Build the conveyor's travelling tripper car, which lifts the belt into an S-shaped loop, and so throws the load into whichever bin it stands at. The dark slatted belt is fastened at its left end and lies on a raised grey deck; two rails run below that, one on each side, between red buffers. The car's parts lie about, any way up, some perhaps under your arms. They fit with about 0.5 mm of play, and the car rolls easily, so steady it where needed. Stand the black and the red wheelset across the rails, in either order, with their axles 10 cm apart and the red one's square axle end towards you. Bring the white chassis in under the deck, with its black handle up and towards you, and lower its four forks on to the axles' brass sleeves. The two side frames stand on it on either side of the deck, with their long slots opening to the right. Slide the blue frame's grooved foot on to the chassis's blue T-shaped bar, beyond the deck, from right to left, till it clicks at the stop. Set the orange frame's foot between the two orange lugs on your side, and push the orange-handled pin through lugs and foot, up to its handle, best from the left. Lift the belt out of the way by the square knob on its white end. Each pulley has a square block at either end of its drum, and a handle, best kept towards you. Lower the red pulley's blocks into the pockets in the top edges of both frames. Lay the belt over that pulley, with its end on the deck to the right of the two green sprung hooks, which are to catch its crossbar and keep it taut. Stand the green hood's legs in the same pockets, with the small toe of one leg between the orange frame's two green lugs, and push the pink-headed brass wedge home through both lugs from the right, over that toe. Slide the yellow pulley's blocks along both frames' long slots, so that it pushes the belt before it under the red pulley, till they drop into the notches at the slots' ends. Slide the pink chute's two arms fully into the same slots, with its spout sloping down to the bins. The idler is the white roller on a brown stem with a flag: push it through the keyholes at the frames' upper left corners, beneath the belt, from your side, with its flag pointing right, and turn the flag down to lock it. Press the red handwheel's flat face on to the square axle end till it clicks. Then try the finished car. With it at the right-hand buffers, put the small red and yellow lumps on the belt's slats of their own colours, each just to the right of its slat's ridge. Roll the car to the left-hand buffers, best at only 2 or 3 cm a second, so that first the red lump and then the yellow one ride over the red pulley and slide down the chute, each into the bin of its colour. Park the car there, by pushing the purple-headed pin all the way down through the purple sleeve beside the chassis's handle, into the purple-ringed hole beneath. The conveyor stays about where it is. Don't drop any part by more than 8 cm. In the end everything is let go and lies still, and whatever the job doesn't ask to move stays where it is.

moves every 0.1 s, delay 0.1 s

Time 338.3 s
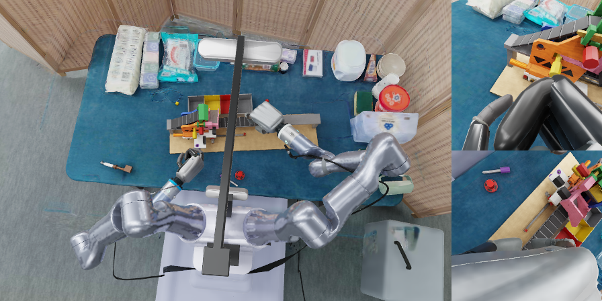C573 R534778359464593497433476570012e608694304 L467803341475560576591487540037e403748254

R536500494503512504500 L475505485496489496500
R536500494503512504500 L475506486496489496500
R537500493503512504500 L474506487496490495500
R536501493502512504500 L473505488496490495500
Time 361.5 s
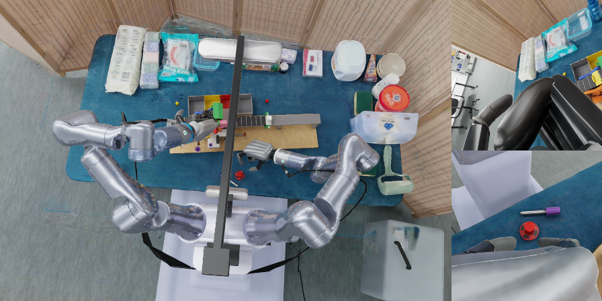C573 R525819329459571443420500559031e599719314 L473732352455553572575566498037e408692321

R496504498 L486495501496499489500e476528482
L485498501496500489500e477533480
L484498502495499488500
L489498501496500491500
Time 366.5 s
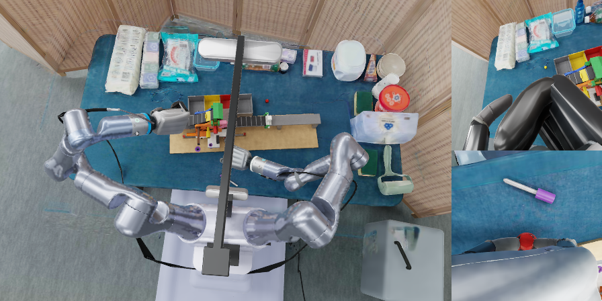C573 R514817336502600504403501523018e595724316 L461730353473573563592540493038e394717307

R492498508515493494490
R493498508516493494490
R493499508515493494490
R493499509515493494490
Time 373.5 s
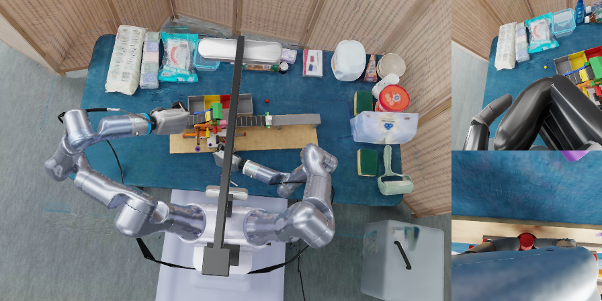C573 R506822353502571571400507495018e579743316 L461730353473573563592540493038e394717307

R499500498
R499500498
R499500498
hold
hold
R499500499
hold
R500500500
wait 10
R500500501
R501500501
R502500501
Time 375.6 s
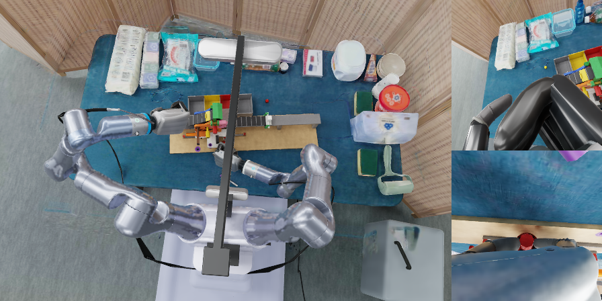C573 R506822353502571571400507495018e579743316 L461730353473573563592540493038e394717307

R502500501
R502500501
R503500502
R504500502
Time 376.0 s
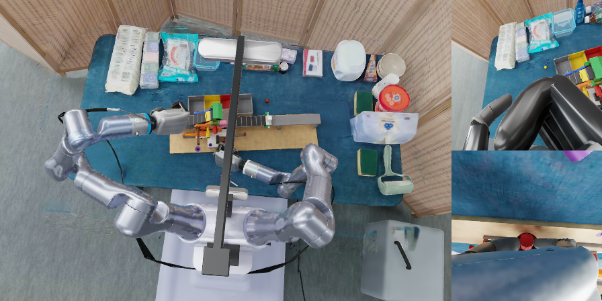C573 R506822353501571571400507495018e580742316 L461730353473573563592540493038e394717307

R504500502
R504500502
R504500502
R505500502
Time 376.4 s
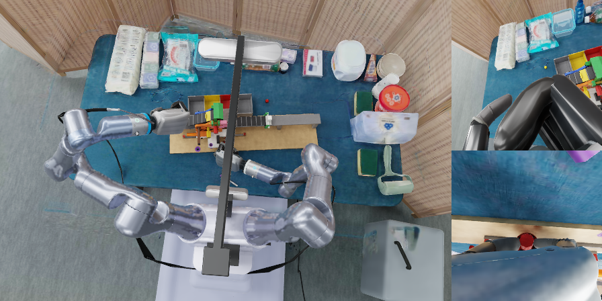C573 R507822353501571571400507494018e580742316 L461730353473573563592540493038e394717307

R505500502
R505500502
R504500502
R504500502
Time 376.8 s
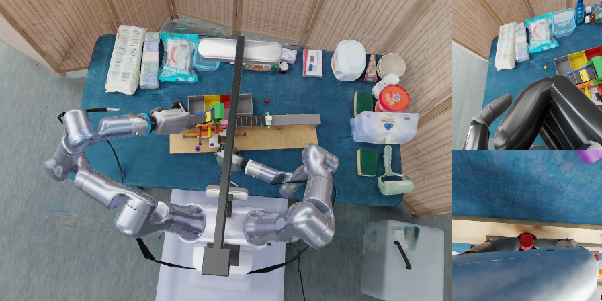C573 R508822353501571571400507494018e580742316 L461730353473573563592540493038e394717307

R504500502
R504500502
R504500502
R504500501
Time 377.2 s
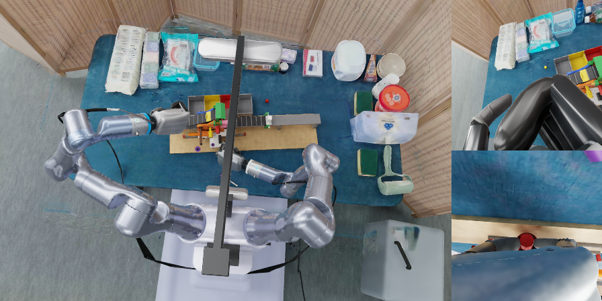C573 R508822353501571571400507495018e581742316 L461730353473573563592540493038e394717307

R504500501
R504500501
R503500501
R503501501
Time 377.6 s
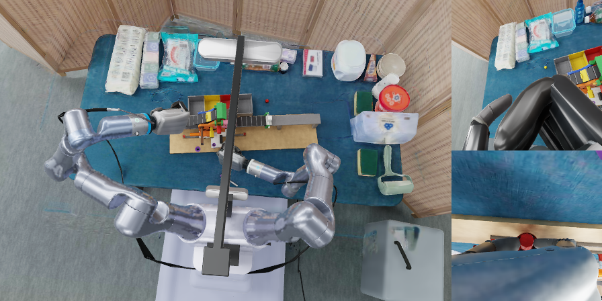C573 R510822353501571571400507495018e581742316 L461730353473573563592540493038e394717307

R504500501
R504500501
R504500502
R504500502
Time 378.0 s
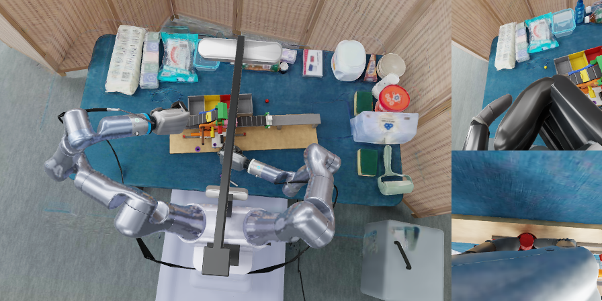C573 R510822353501571571400507495018e582741316 L461730353473573563592540493038e394717307

R504500502
R504500502
R504500502
R503500502
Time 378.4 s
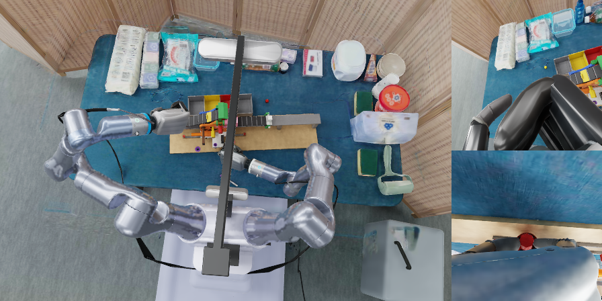C573 R511822354501571571400507494018e582741316 L461730353473573563592540493038e394717307

R502500502
R502500502
R502500502
R502500502
R500500500
hold
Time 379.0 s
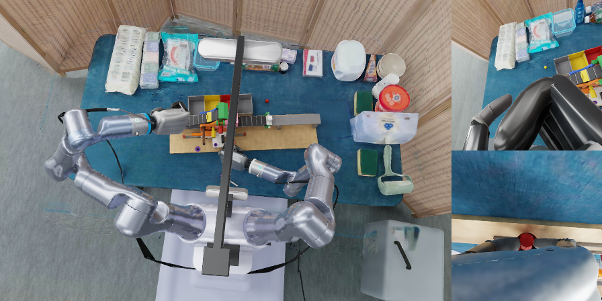C573 R511822354501571571400507495018e582741316 L461730353473573563592540493038e394717307

hold
hold
hold
hold
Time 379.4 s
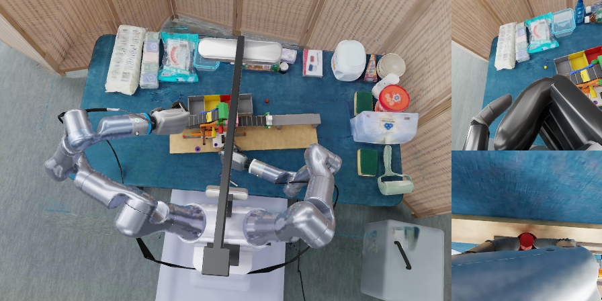C573 R511822354501571571400507495018e582741316 L461730353473573563592540493038e394717307

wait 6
R498500500
R498500499
R497500499
R496500498
R496500498
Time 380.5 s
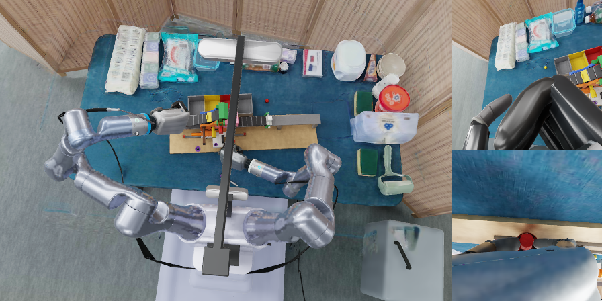C573 R511822354502571571400507496018e582742315 L461730353473573563592540493039e394717307

R496500498
R495500498
R495500498
R495500498
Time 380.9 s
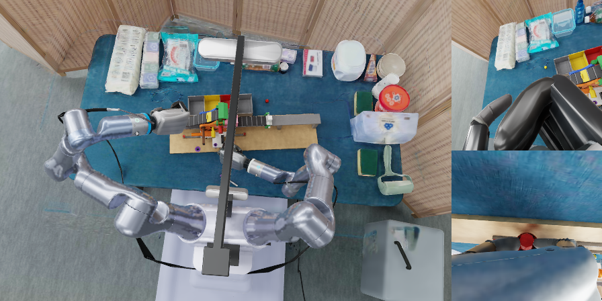C573 R511822354502571571400507496018e582742316 L461730353473573563592540493039e394717307

R495500498
R495500497
R495500497
R495500497
